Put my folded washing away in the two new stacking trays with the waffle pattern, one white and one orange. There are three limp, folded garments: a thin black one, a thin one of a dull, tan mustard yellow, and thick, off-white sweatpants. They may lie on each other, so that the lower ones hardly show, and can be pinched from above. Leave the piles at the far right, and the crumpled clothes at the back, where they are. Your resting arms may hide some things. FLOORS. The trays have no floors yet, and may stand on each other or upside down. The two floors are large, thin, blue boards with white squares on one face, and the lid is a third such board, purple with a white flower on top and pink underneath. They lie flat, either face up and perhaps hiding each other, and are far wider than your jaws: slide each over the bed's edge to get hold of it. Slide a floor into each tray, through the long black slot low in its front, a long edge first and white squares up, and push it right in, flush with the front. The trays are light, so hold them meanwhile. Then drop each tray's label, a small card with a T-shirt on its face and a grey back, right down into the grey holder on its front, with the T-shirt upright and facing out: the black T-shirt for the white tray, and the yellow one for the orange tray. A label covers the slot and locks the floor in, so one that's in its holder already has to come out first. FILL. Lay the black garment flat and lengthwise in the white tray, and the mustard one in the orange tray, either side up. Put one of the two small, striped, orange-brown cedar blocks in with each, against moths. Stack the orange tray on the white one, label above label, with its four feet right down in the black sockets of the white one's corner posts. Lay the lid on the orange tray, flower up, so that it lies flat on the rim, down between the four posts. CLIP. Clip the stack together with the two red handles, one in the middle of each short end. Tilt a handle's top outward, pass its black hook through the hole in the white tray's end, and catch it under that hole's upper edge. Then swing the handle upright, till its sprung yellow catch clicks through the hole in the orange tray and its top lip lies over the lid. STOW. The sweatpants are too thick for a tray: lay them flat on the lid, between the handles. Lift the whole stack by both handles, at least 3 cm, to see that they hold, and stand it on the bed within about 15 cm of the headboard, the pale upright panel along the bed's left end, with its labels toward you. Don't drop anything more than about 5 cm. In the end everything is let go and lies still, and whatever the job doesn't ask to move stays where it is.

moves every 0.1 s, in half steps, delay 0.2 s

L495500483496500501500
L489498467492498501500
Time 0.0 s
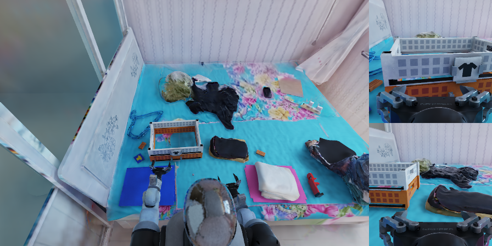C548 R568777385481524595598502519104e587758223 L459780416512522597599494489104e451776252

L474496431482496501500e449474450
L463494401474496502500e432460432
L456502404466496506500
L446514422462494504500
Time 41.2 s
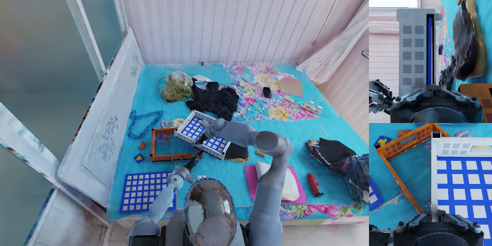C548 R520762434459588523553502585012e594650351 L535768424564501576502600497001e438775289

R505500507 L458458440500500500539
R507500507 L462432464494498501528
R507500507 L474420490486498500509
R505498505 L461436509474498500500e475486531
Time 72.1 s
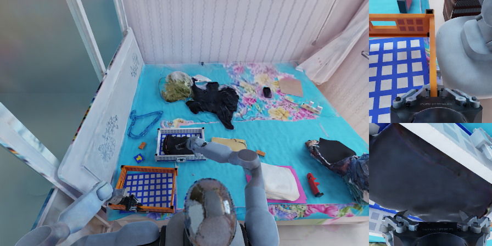C548 R494795461460570559418501443102e587707363 L439792339558581496497497400012e380679265

hold
hold
hold
hold
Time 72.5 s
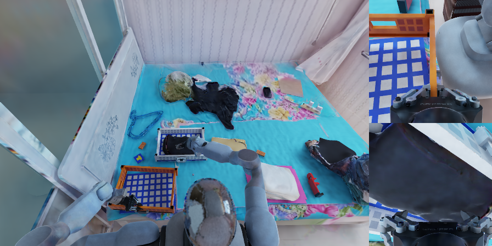C548 R494795461460570559418501443103e587707363 L439792339558581496497497400012e380679265

hold
hold
hold
hold
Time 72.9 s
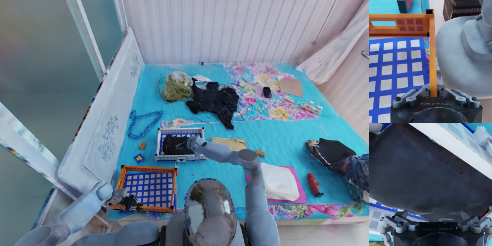C548 R494795461460570559418501443103e588706363 L439792339558581496497497400012e380679265

hold
R503480495
R507462493
R516430485
R524410476500502500500
R571436478500512500500
R610476478498520498500
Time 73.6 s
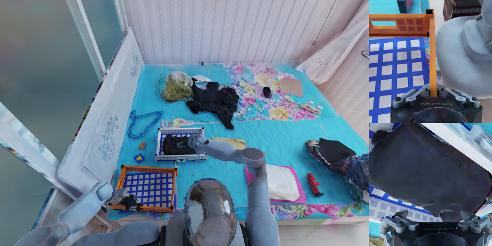C548 R499783460462570560417502445103e596702361 L439792339558581496497497400012e380679265

R636506475495524497500e594508458
R630500476496524499500e590512455
R630502474496524501500
R632504476496526501500
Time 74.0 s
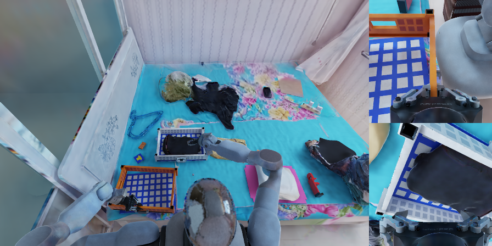C548 R525779457473571565408502460103e613699354 L439792339558581496497497400012e380679265

R632508478496526501500
R630510478498526500500
R634512478498528498500
R632516478496528499500e554516444
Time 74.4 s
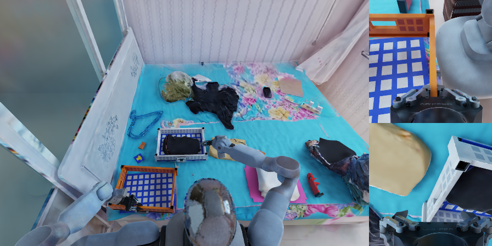C548 R554779453487572568402502479103e628700344 L439792339558581496497497400012e380679265

R633518480496528501500e548520445
R634522480496528501500
R634524480496530501489
R635524482498530500489
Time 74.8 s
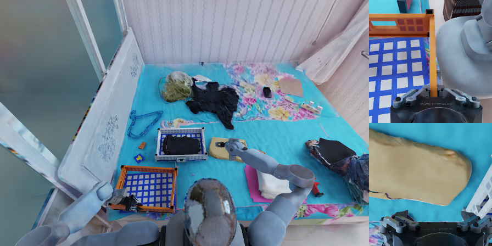C548 R583782450501574568400502500103e638701334 L439792339558581496497497400012e380679265

R637530483498530500492
R639532483496532501500e524518462
R639534481496532501500e519522466
R641536481496532501500
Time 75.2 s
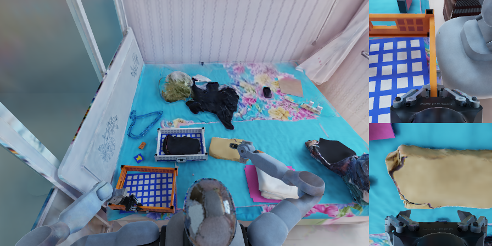C548 R610787447516574565402501522092e644702325 L439792339558581496497497400012e380679265

R639538481496532501500
R635536484496532501500
R617532485496528501500
R597526488498524500500
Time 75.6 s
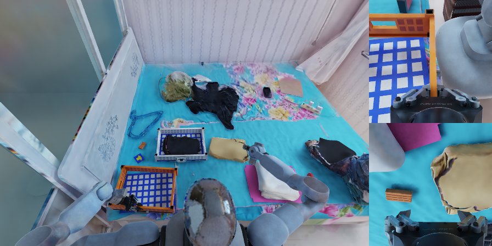C548 R638794443529576558410501543092e646705321 L439792339558581496497497400012e380679265

R564518493500516500500
R539514493498510500500e499514496
R513508496e499512496
R502506498
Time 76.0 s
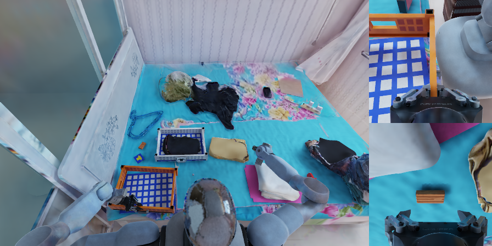C548 R652797442536576554416501554092e646706320 L439792339558581496497497400012e380679265

R496504499
R496504499
R496504499
R496504499
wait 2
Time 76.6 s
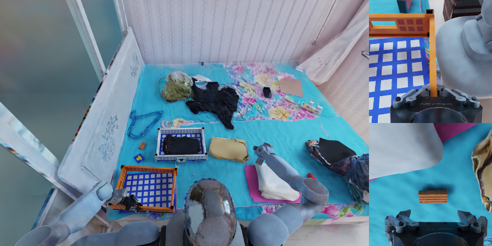C548 R653797442536577553416501555092e646707320 L439792339558581496497497400012e380679265

hold
R503518506
R508532509500498500500
R509536507
R510522500
R507516503
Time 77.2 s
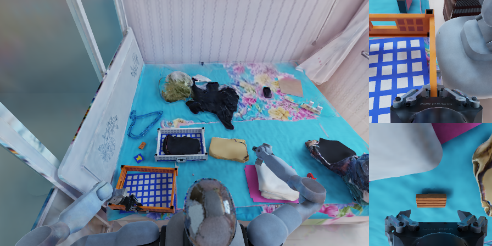C548 R653802443535577553416501554092e645709321 L439792339558581496497497400012e380679265

R505516505
R507518503
R505516503
R507514503
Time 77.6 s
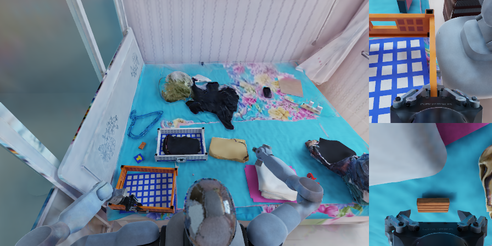C548 R654805444535577553416501554092e644710323 L439792339558581496497497400012e380679265

R505514503
R507514503
R502510502500498500460
R502504500500498500460
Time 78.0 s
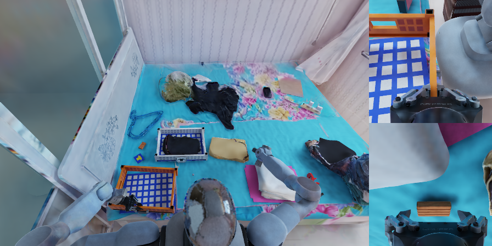C548 R655808445535577553415501553087e643711324 L439792339558581496497497400012e380679265

R502502500500500500460
R504500499500500500460
R504500499500500500460
R502500498500500500460
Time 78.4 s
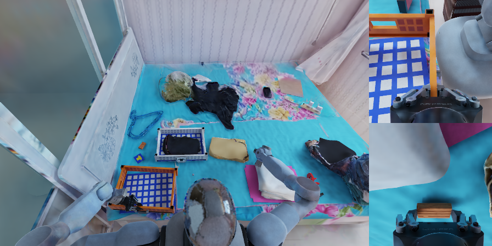C548 R655809445535577554415501553066e643712324 L439792339558581496497497400012e380679265

R502500498
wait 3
R500482500
R500464500
R467440508502490500490
R431432513502480502490
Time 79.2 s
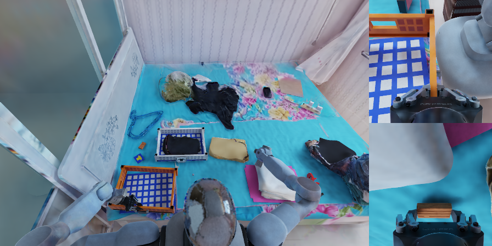C548 R656806444535577553415502553066e644710323 L439792339558581496497497400012e380679265

R401434514502472502490
R393440514502468502490
R389446512500468502490
R391446514500468500490
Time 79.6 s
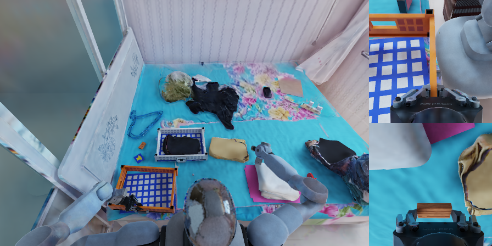C548 R640794445525577559407502537066e646706321 L439792339558581496497497400012e380679265

R387450515502466500490e498498502
R387456513502466502490e497502507
R382468509500466502490
R384470511500466502490
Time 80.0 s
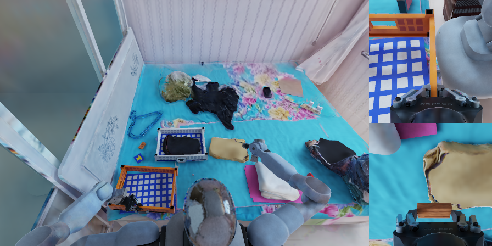C548 R619785447511577563401502515066e646704321 L439792339558581496497497400012e380679265

R383474513502466502490
R385482513502466500490
R382492509500464500490
R382492511500466502490
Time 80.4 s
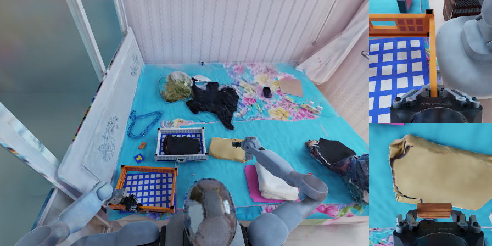C548 R596781449495577564400502490066e643704326 L439792339558581496497497400012e380679265

R386496511500466500490
R386496511500466500490
R387496513500466500490e461480549
R389496512502466500490e456474552
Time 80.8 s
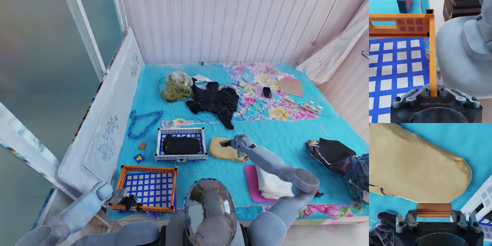C548 R571781451479577560406501465066e637703334 L439792339558581496497497400012e380679265

R391492514502466500490
R391494514502466500490
R391494514502466500490
R391496514500468500490
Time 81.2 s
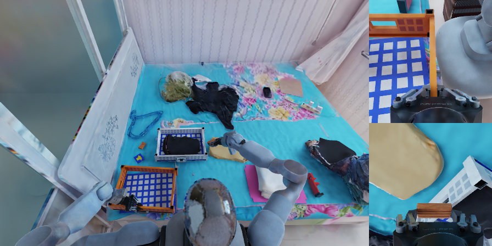C548 R548781453464577553418501442066e627700344 L439792339558581496497497400012e380679265

R391496516500468500490e424474555
R389494516502466500490e416472555
R408500517504470497490
R418506518502474500490
